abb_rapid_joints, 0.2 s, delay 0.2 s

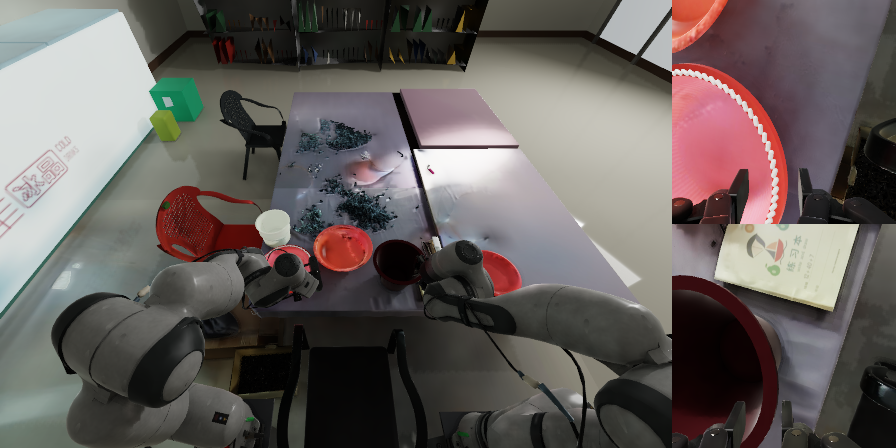R joints 21 -14 -3 -154 -3 160 95, 455 -223 194, 31 11 -94, -90 -29 -33, 30. L joints -11 -6 -13 -155 33 163 21, 440 235 127, 32 7 -94, -90 -28 -33, 40. Camera -73 58 1096, 65 3 -76, 4 -100 0
T_ROB_R: MoveAbsJ [20.9,-14.2,-3.0,-154.4,-3.0,159.8,95.0], vmax, fine, tool0;
T_ROB_R: g_MoveTo 29.8;
T_ROB_L: MoveAbsJ [-10.9,-5.5,-13.0,-154.6,33.1,162.5,20.8], vmax, fine, tool0;
T_ROB_L: g_MoveTo 39.7;

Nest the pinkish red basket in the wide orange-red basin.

T_ROB_L: MoveAbsJ [-11.7,-9.7,-11.3,-157.8,27.7,161.2,25.6], vmax, fine, tool0;
T_ROB_L: g_MoveTo 40.4;
